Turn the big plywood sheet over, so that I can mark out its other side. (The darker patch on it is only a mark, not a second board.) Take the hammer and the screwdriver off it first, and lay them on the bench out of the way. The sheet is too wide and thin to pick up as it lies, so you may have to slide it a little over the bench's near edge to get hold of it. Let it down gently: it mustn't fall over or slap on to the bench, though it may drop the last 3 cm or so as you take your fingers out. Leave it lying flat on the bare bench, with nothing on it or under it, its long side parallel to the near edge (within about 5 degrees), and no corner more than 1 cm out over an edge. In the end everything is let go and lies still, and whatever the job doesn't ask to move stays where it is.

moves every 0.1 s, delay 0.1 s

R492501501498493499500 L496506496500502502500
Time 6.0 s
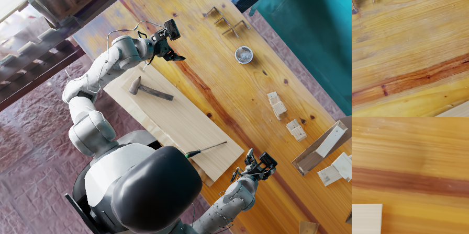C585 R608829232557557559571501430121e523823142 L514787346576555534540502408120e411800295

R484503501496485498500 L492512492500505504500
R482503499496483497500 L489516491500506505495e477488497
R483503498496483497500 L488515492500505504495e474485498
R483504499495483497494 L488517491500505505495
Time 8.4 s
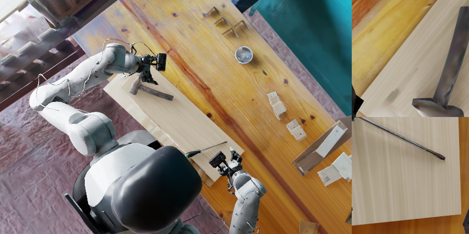C585 R562837234469578554570480569097e562797125 L490821324560580501493506400094e386785285

R485503498495482496500 L489516490499505505500e493491499
R487503499495483495500 L489516490499506505495
R486503500495482495500 L489516491500506505495
R486502500495482496495e530454528 L488516491500505504494
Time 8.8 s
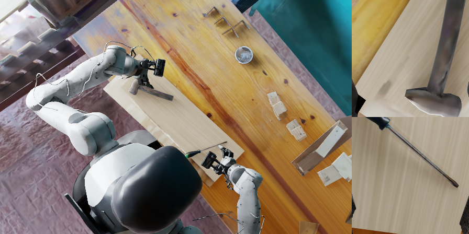C585 R554838235460582540550482585093e576782131 L485827321554584496484505401090e384783284

R488502499496482495495 L489516490499505504500
R488502500496482495495 L489516490499505504500e495491501
R486502500495482496500 L489517491500505505500e495489503
R486504500495481495500 L489518491500505505500
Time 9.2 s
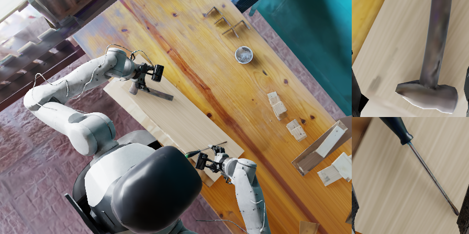C585 R546839234454586524525486596087e585766144 L481833317549587492477504403086e383781284

R486505500496480495500 L491518491499505504500
R485508500496481495500 L492519493499504504500
R487510500495482495500 L493519494499504503500e499492506
R488512500496484497500e497479543 L494518494499504503500e499490507
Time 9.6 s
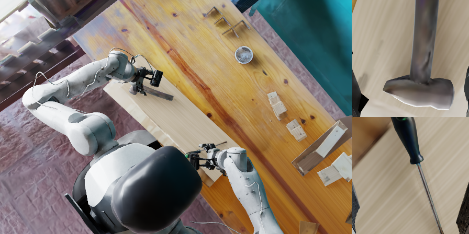C585 R539842234455589507498491600086e588755160 L478840314544589489471503404086e382780284

R492512500497486497500 L493518495500503504500
R495510499497490497500 L495514496500502502500
R494508500498492498500e495490524 L497510497499502501500e499491507
R495508499498493499500e494487523 L498508498e499487510
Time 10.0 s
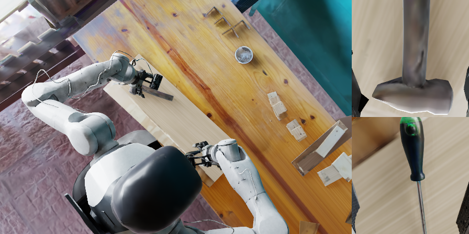C585 R535846234458590495480496598086e587750173 L476846313541590487467501406086e382777286

R498507500498494498500 L496508499500501502500
R499506501499495498500 L496507498
R497506500499495499500e493488519 L498506499500501501500
R496506499498496499500e491485522 L498506499e501490508
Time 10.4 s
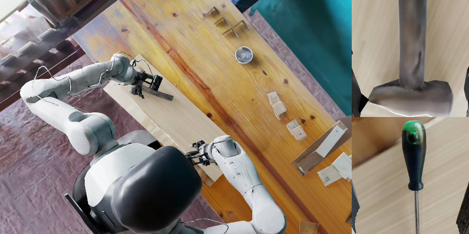C585 R533848234459591490472498596086e585747181 L475849312539591486465501406086e382774288

R500505500499496498500 L498505499500501501500e501487510
R501503501 L497504500
Re497495505 L499502500
Re497495505
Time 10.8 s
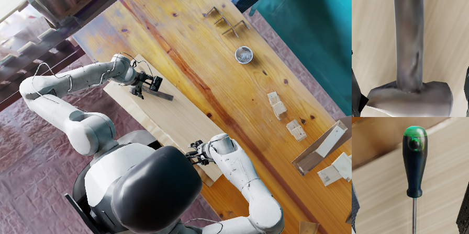C585 R532850234461591487467499595086e583744186 L475850312538591486464500407086e382771291

hold
hold
hold
hold
R498509501500501500483 L501510500500500500483
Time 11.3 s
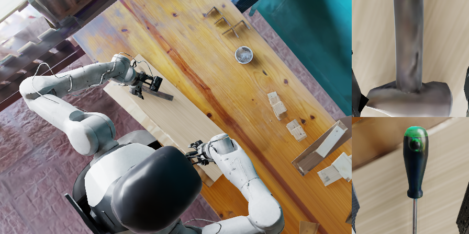C585 R532850234461591487467499595086e582743187 L475850312538591486464500407086e382772291

R497517501500501500483 L502518500500500500483
R496520498499501500489e493501516 L502519499499500500489
R497517498e491496518 L502515500e505497509
R500513498 L502512501e505495509
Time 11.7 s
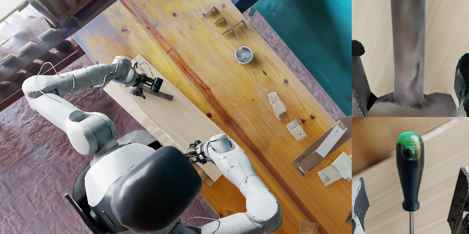C585 R531856235460591488469499595070e581744190 L475857311538591485464500407070e383773292

R500510499 L500510501
R498509499500501500500 L501508500
R499507499e493494511 L501505500
R499506499499500500491e491492513 L501505500500500500491
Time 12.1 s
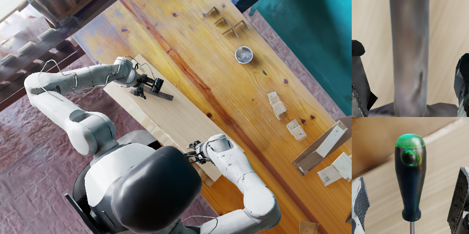C585 R530860235460591488470499595070e580745193 L476860312538591485464500407070e385772294

R503506499499499499491 L501506500500500500491e502498504
R502507500500500500494 L501506500500500500494e502497505
R500506499 L500505501
R499504498500500500460e496498506 L500502500500500500460
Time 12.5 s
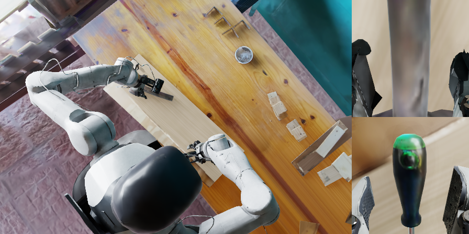C585 R531862235461591488470500595061e578743196 L476863312538591485464500407061e386772295

R499502499500500500460e496496505 L500500500500500500460
R501500499499500499460 L500500500500500500460
R500500499500500500470 L500500499500500500469
R500500499500500500476 L500500499500500500469
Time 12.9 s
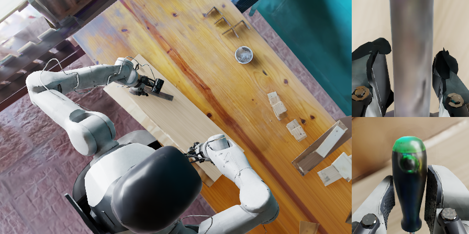C585 R531862235461591488470500595025e577743197 L476863312538591485464500407033e386772296

R500500500500500500476 L500500500500500500469
R500500500500500500476
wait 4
R507483508500507500490 L508484506
R515465517500514500490 L515468512
R523467526501517499490 L527465521
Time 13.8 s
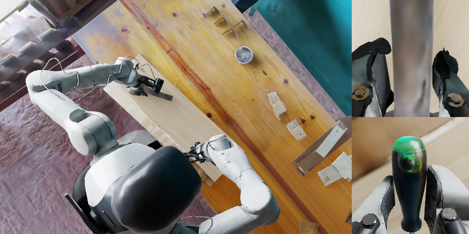C585 R532858236459591490477501597025e577741196 L476861312536592484465497406033e387771297

R524479528501517499490 L532471526502500497490
R518490519500512499490 L522483520
R518496520501511500490e496495504 L524490521
R521499523500513500490e496498507 L529494523
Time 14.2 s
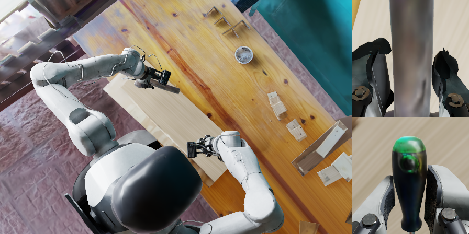C585 R540851245459591499497500600025e578736193 L484853319536592485465499406033e392770303

R524501522500512499490 L531493524501499498490
R522502522500512499490 L533492525501499497490
R521503522500514500490 L533495525
R520503520500512500490 L531494523501499497490
